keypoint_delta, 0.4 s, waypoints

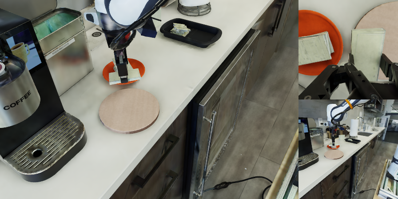R -102 503 654, 2 100 1, 15 0 -99, 47. Camera 790, -3 68 73, 100 5 0

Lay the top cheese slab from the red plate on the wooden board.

R507502459488500454506500547
